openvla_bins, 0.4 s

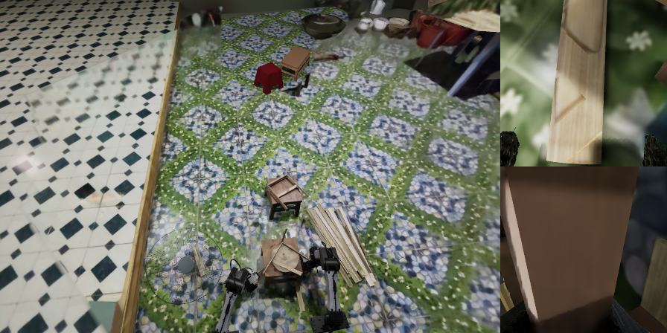R 327 751 1674, -74 55 38, 65 45 61, 35. L 18 815 1679, 47 21 86, 60 64 -49, 79. Camera 1897, 0 -59 -81

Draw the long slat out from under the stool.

128 128 128 128 128 128 0 128 128 128 128 128 128 218
